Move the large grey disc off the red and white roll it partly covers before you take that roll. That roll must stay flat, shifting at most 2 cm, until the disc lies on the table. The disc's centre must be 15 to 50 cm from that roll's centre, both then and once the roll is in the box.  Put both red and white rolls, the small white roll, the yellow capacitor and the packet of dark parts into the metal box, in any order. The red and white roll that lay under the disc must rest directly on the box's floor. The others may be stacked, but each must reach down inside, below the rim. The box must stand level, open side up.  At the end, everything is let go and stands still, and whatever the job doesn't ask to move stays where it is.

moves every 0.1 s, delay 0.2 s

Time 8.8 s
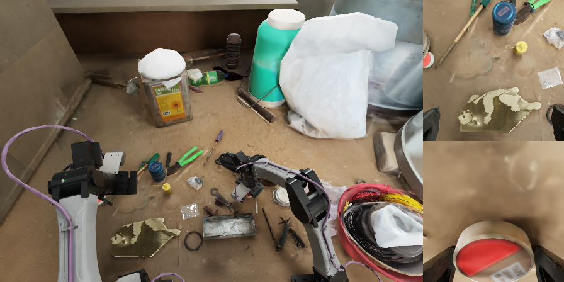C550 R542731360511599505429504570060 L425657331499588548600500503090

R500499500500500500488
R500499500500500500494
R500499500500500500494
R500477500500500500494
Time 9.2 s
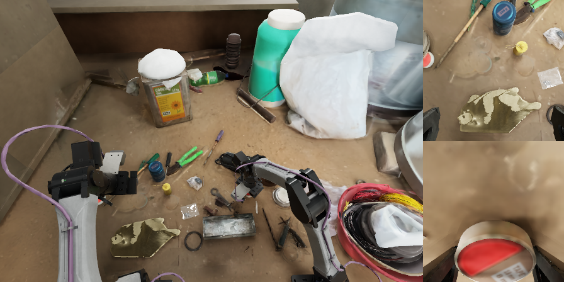C550 R542731360511599505429504570059 L425657331499588548600500503090

R499456499500500500504
R495445493500502500500
R490440486502503501500
R491451481502510501500
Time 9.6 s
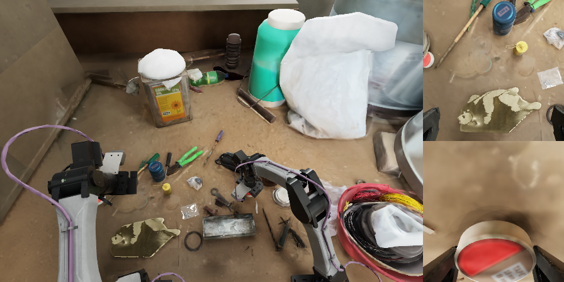C550 R541724359512599504429505570059 L425657331499588548600500503090

R494464481501517500500
R496476486501523500500
R497480489501527500500
R496481489502528501500
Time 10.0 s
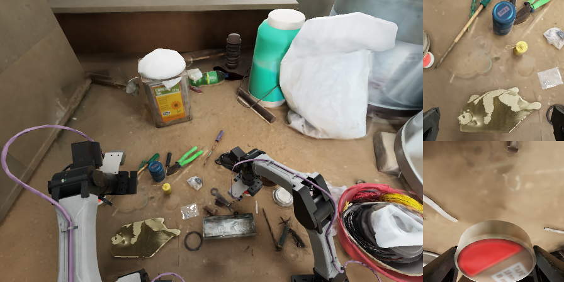C550 R538716354513599502438506579059 L425657331499588548600500503090

R495481490502528501500
R494483489502528501500
R494482489503528501500
R493484488503528501500
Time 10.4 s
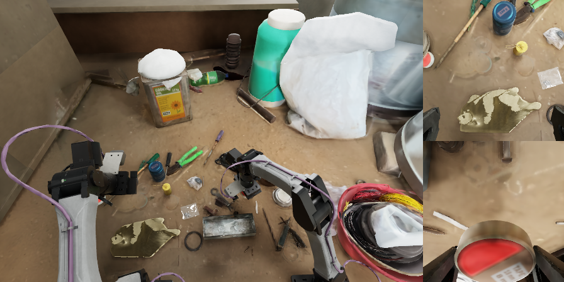C550 R537715351514599499457507590059 L425657331499588548600500503090

R493484488502528501500
R492484488502528502500
R492484489503528502500
R492485488503529502500
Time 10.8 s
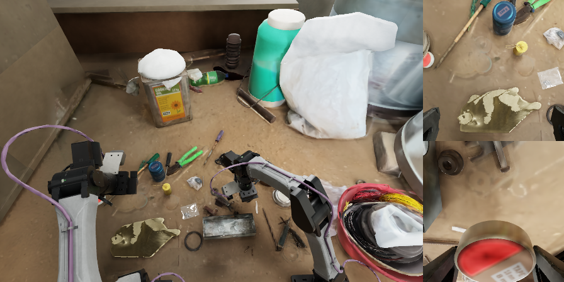C550 R535714347516599497480506598059 L425657331499588548600500503090

R491485487502529503500
R490485486502529503500
R491485486502528503500
R490485486502528503500
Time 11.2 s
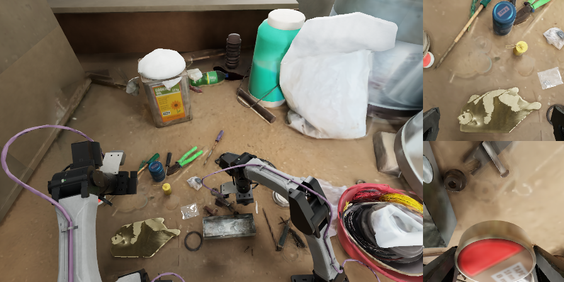C550 R533714344516599495505504600059 L425657331499588548600500503090

R491486486502528503500
R491486485501529504500
R491486485501529504500
R492487484501529503500
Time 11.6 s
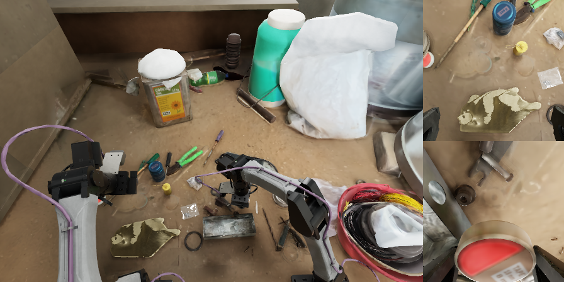C550 R529714340515599492532503595059 L425657331499588548600500503090

R492487484501528503500
R492488483501528503500
R491487484501528503500
R491487485502528503500
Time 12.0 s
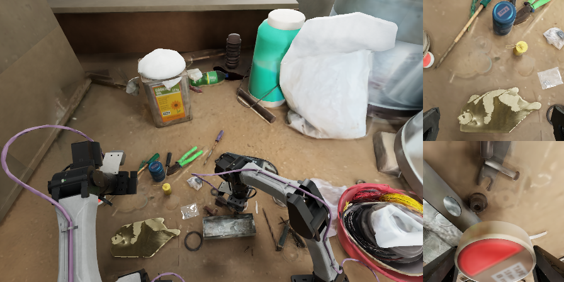C550 R528714336513599490552502586059 L425657331499588548600500503090

R490487486502529503500
R490488485502529503500
R489488487502529504500
R489488487502528504500
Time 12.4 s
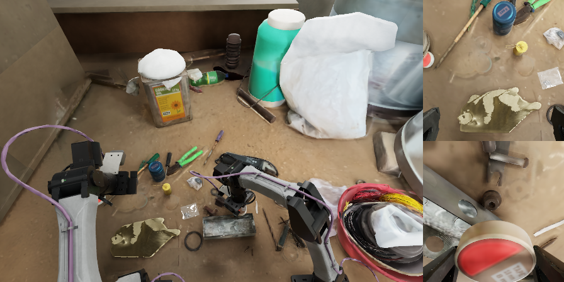C550 R526714332512599488571500570059 L425657331499588548600500503090

R488488488503528504500
R488488489503528504500
R487489489503529504500
R490489493503522504500
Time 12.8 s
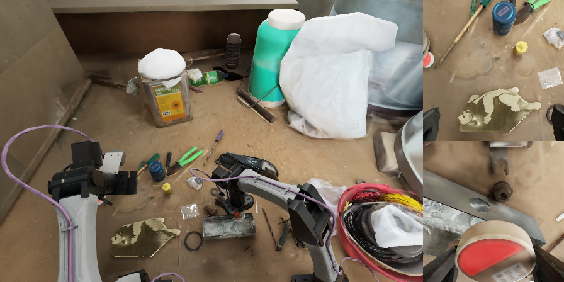C550 R524714328510599486586499551059 L425657331499588548600500503090

R490489494503520504500
R490489495503519505500
R490488495503518505500
R490488494503518505500
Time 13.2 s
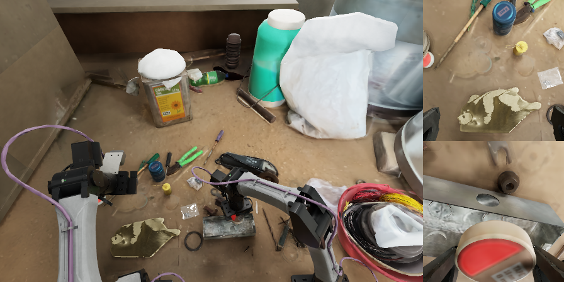C550 R522715325507599486595498531059 L425657331499588548600500503090

R490488494503518504500
R490489494502519504500
R491489496502515504500
R493489499502510504500
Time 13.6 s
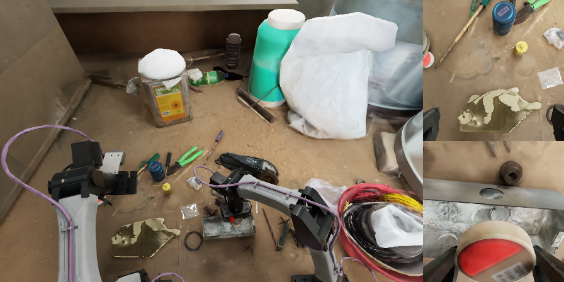C550 R521715322505599486599497517059 L425657331499588548600500503090

R495488501502506504500
R496488502502504504500
R496488502503503505500
R496488502503503505500
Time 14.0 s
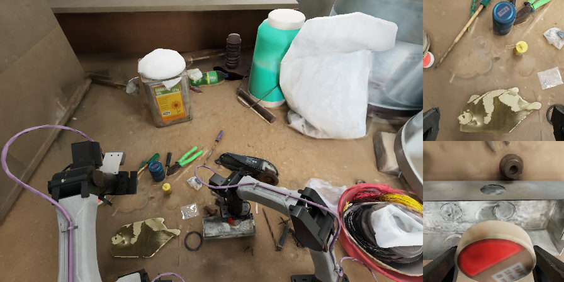C550 R521715322504599486599497511059 L425657331499588548600500503090

R496489502502502504500
R497494502
R498499501
hold
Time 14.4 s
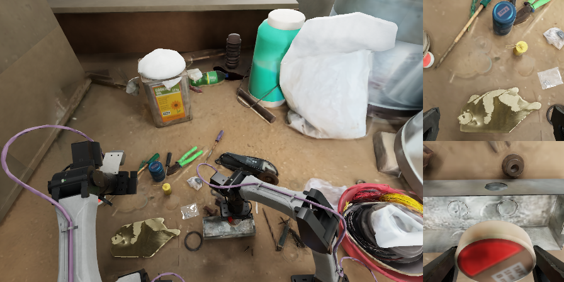C550 R520712322501599487600501509059 L425657331499588548600500503090

hold
hold
R499500502
hold
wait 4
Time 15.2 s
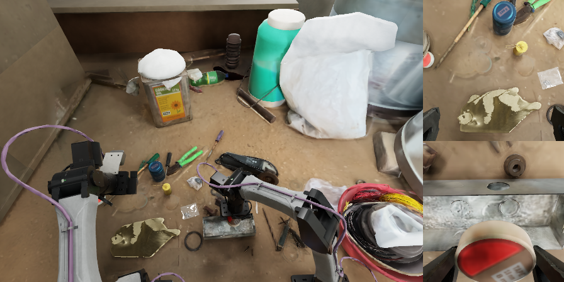C550 R519711322500599488600501509059 L425657331499588548600500503090

hold
R500509499
R500517497
R501525496
R503532494
R502534495
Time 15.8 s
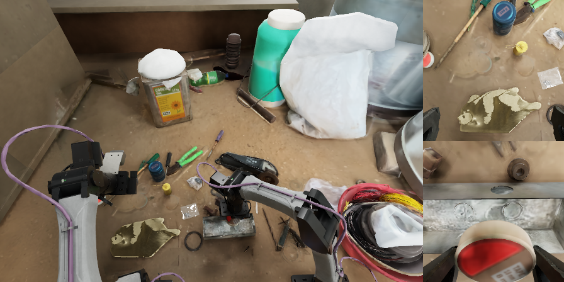C550 R519714323499599489600502509059 L425657331499588548600500503090

R501533496
R501530496
R501522496
R501520496
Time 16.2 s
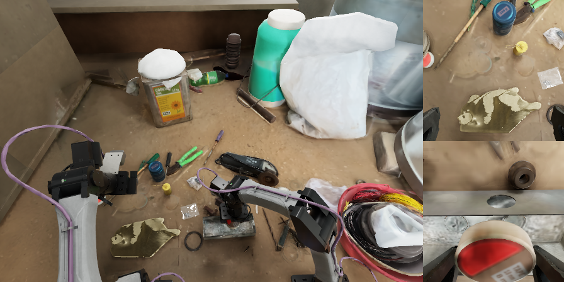C550 R519721323499599488600502509059 L425657331499588548600500503090

R502519495
R503520495
R504520495499500497500
R504520494499500497500
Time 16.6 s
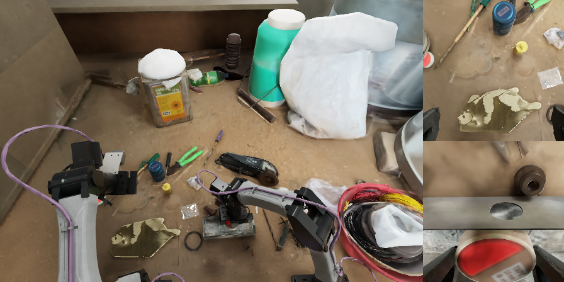C550 R518724323498599488600504509059 L425657331499588548600500503090

R504520494499500497500
R505518494499500497500
R505515494499500497500
R505512494499500497500
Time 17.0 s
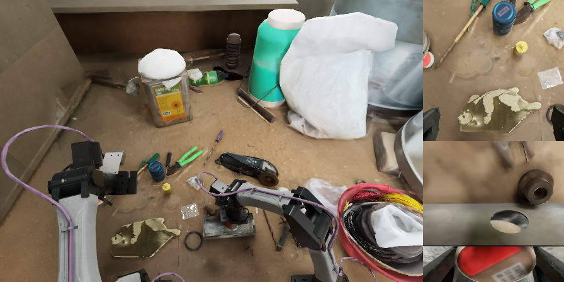C550 R518727323497599488600504509059 L425657331499588548600500503090

R506511494499500497500
R506511494499499497500
R506510494498499496500
R505508495499499497500
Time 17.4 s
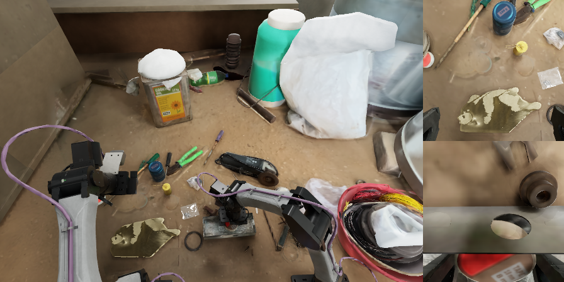C550 R518728322497599488600504509059 L425657331499588548600500503090

R504505497
R503502498
hold
hold
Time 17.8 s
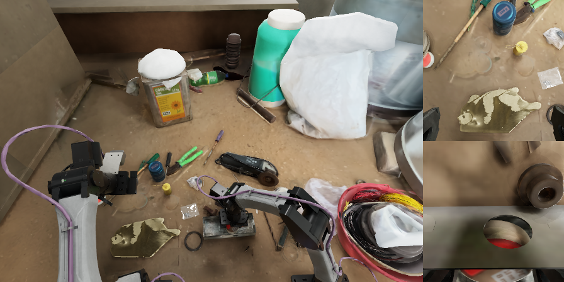C550 R519730321499599487600502509059 L425657331499588548600500503090

hold
R501499501500500499514
R501499501500500499507
hold
hold
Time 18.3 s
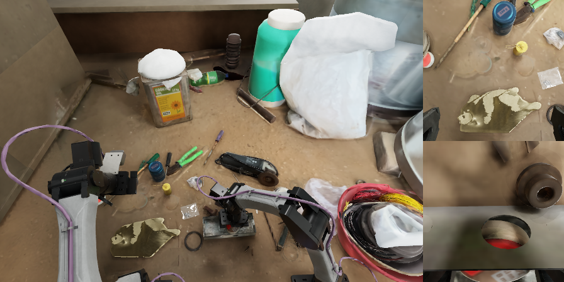C550 R519730321500599488600501510069 L425657331499588548600500503090

hold
hold
hold
hold
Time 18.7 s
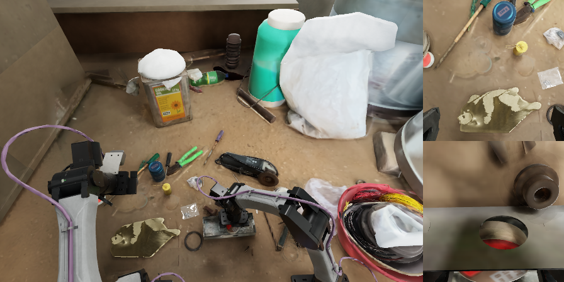C550 R520730321501599487600501510066 L425657331499588548600500503090

hold
hold
hold
hold
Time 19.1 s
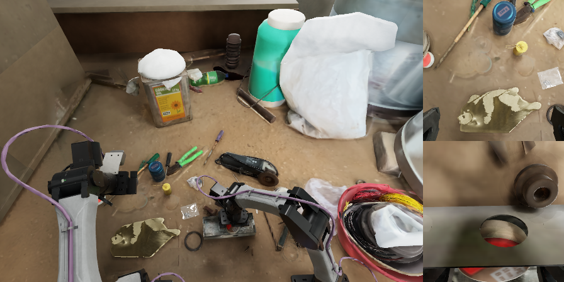C550 R520730321501599487600501510066 L425657331499588548600500503090

R499486500 L489507503499497500478
R499471500 L478514506499493499478
R499459500 L470521509498490499488
R501451499 L467524511498490498500
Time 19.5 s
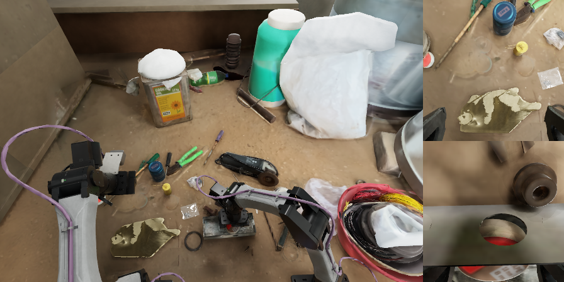C550 R519728321501599487600500510066 L423657331497588548600500506068

R511448501501502501500 L467522513499491499500
R519448504501504501500 L467521514500491499500
R529456508500508501500 L468521514500491499500
R535463513500511501500 L468522513500490499500
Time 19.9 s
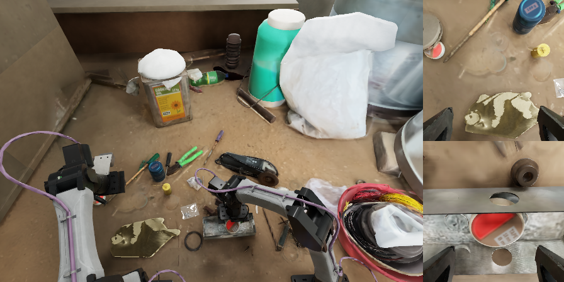C550 R520714322501599487600500508066 L411666334492590544598499520068

R538470515500513501500 L467522513499490499500
R537473513501513501500 L466522512499489499500
R537477511501513501500 L465522512499488499500
R538479510500513501500 L464522511499488499500
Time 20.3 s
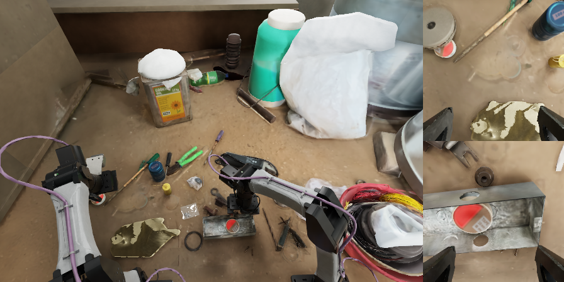C550 R530707328499599488600501496066 L403672337490590541596498528068

R538481511500514500500 L464523511499488499500
R538482511500514500500 L464523510499487499500
R537482511500513501500 L464522510499487499500
R537480511501513501500 L463521510499487499500
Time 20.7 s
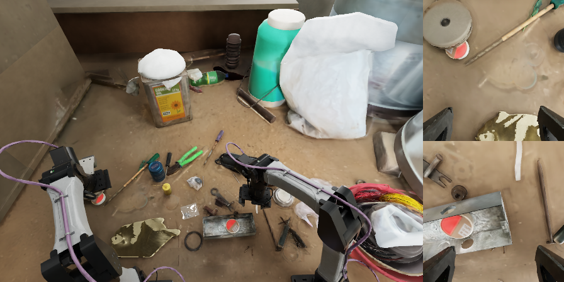C550 R541702334497599488598500482066 L392679340487592538592497539068

R537479511501513501500 L462519511499487500500
R536478512502513501500 L461516512500487500500
R534477513503513502500 L461514513500487501500
R534476514503513502500 L461515512500486501500
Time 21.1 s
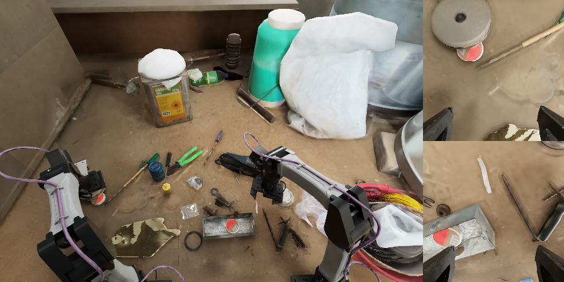C550 R553699338496599487594499467066 L383688342485593533587497550068

R534476514503512502500 L461517511500486501500
R534476514503512501500 L462518510500486500500
R534477513503512501500 L461518510499486500500
R535479512502512501500 L461517510499486500500
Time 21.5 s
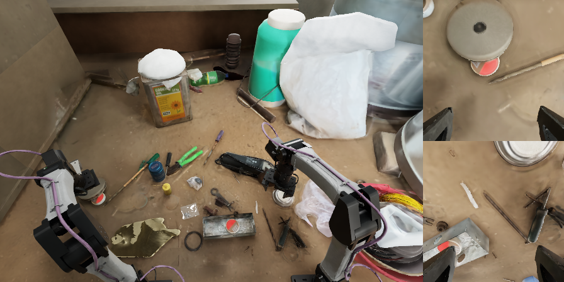C550 R566693345493599489587501451066 L371695346482594530579496561068

R535481512501512501500 L461518510499486500500
R535482512501512501500 L462519508498486500500
R534485512500512500500 L462520507498486500500
R534487512499512500500 L463520506498486500500
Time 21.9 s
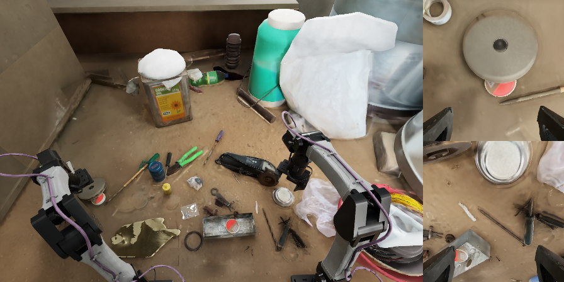C550 R577687351491599494579503439066 L360701350479594526572497570068

R522492507498508500500 L464521505497486499500
R512496501499504500500 L463521505497486499500
R504499496 L465523504496486498500
R501499496 L467525501496485497500
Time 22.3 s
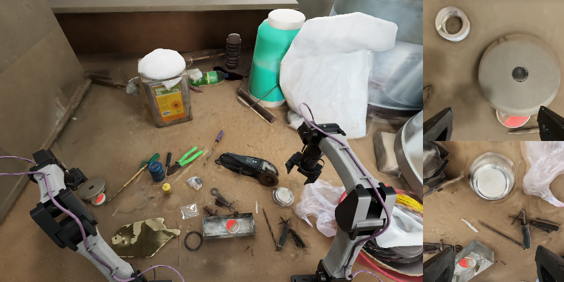C550 R585685354491599494573503432066 L350707354476594523564497577068

R501499497 L471525499495486497500
R501499497 L475523496495487497500
R501499498 L481519495495489497500
R501499498 L489514492495492497500
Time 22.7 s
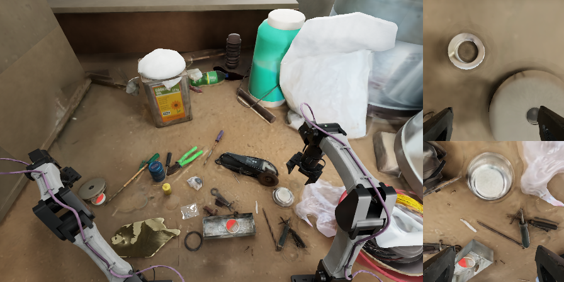C550 R585685354491599493573502432066 L338714359473594519554498584068

R501499498 L492513492496493497500
R500499498 L493513491497493498500
R500498499 L491513493497493499500
R500497500 L491514493497494499500
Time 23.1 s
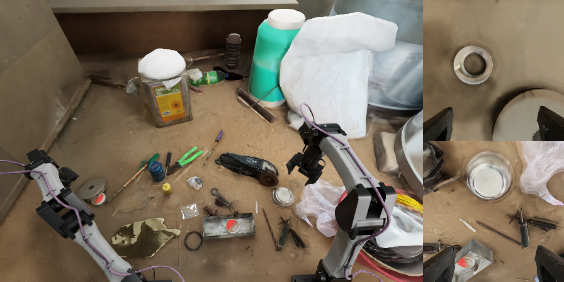C550 R585685353491599492573501432066 L335716359473595518549498587068

R500497500 L490513494498494500500
R500497500 L491513493498495500500
R500498500 L490512494498495500500
L490512495499495500500
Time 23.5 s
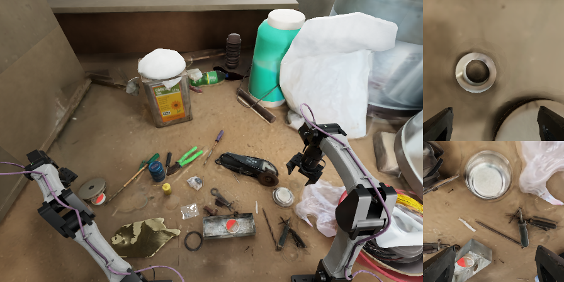C550 R585685353491599493573502432066 L333717359471594517547498588068

L492511495498496500500
L496509493498496499500
L496507494498497499500
L497507494498497499500
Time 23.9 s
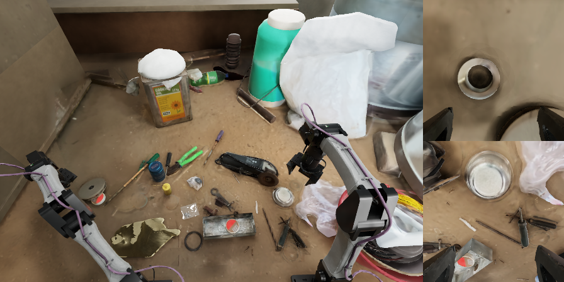C550 R585684353491599493573502432066 L332718360471594517545498589068

L497507493498497499500
L499508493497498499500
L500506494
L501505497
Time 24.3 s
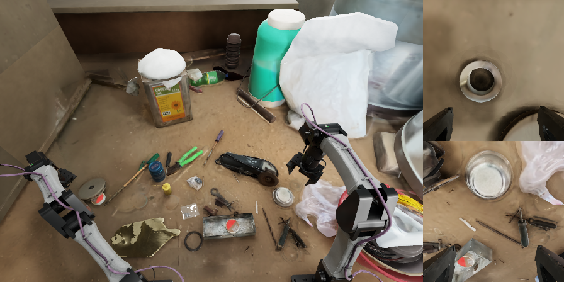C550 R585684353491599493573502432066 L331719359470594516543499590068

L502503499
hold
hold
hold
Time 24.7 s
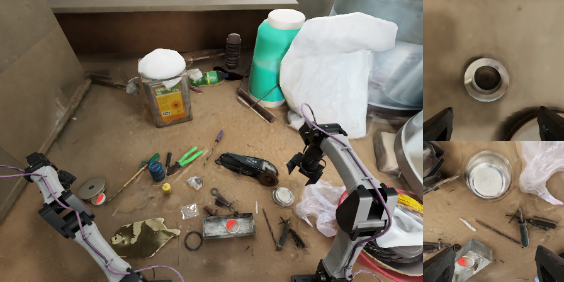C550 R585684353491599493573502432066 L331720358471595514543500590068

L490501502503500502500
L480502504506500505500
L480502504506500505500
L483510504504501503500
L489517505502502501500
L493521507501503500500
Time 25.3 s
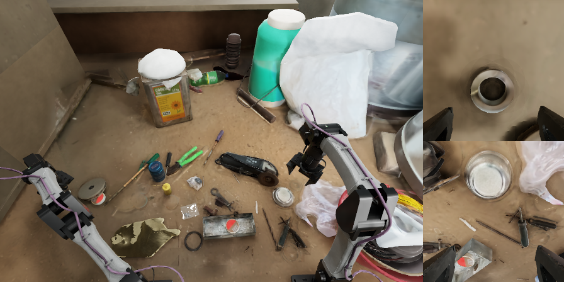C550 R585684353491599493573502432066 L326722357467593516541498591068

L495517507502503500500
L495508507503503501500
L495502507503502502500
L496504506503502501500
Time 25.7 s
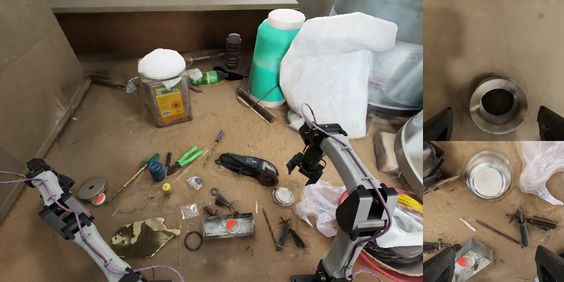C550 R585684353491599494573502432066 L326728358469594515541499591068

L497508504
L498511503
L499513503
L499510502
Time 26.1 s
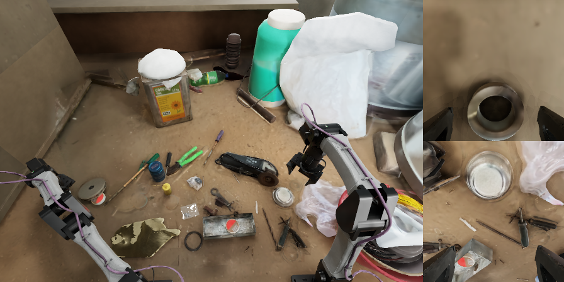C550 R585684353491599494573502432066 L325729358468593516541499591068

L498505503
L499503503
L499501503
L499501503
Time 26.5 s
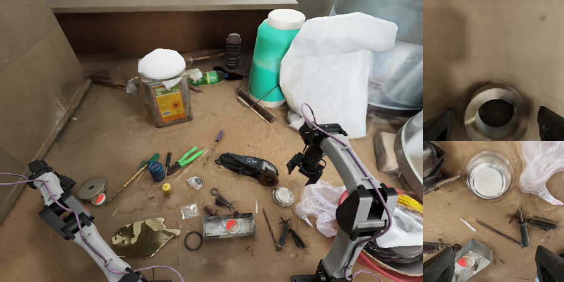C550 R585684353491599494573502432066 L325731358468593516541499591068

L499501503
L499501502
hold
hold
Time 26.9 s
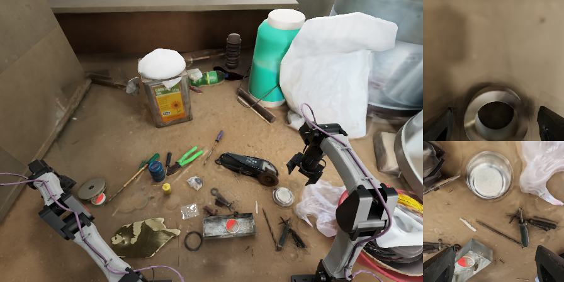C550 R585684353491599494573502432066 L325732358468593517542498591068

L499497502
L499497501
L499497501
L499497501
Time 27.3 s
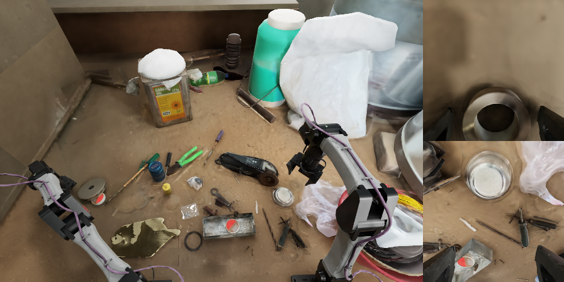C550 R585684353491599494573502432066 L325732359468593517543498590066

L499497501499500500494
L499497501500500500494
L500499500499500500488
L504505497498500498488
L504505497498500498488
L503504498499500499488
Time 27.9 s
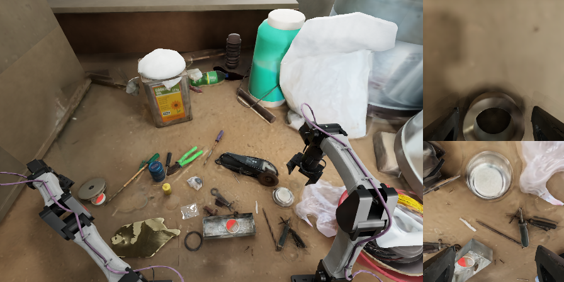C550 R585684353491599494573502432066 L324730359468593518543497590050

L502503499499500499488
L502503500500500500488
L501503500500500500494
L501503500500500500494
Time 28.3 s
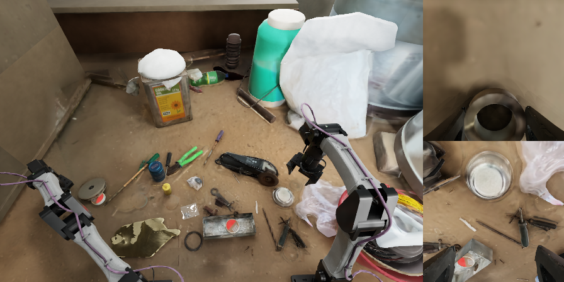C550 R585684353491599494573502432066 L324731359468593518543497590046

L505480497500500500494
L508457495501500501504
L520440491500501500500
L530424489500501500500
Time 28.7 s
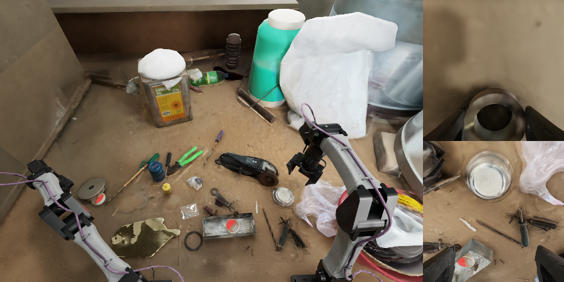C550 R585684353491599494573502432066 L325730358469593517543498590046

L521428495503501503500
L524439497504502504500
L531457498503504504500
L535469496502505502500
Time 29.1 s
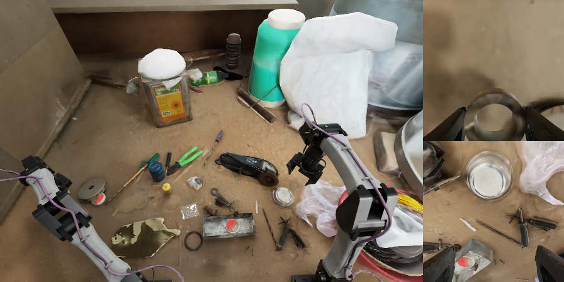C550 R585684353491599494573502432066 L332716354471594516543498590046

L534468501504507504500
L532464504507507507500
L529465504507507507500
L530467505508507507500
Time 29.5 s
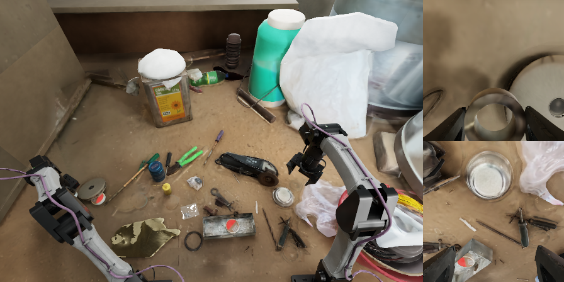C550 R585684353491599494573502432066 L349715348477597512549501587046

L530470506508507507500
L529474504507507506500
L531475505507507506500
L532475505507507506500
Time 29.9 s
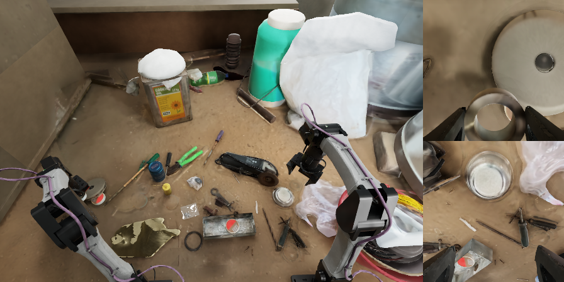C550 R585684353491599494573502432066 L361713346478596514555500583046

L530476504506506506500
L531476504507507506500
L533478503507507505500
L531479502506506504500
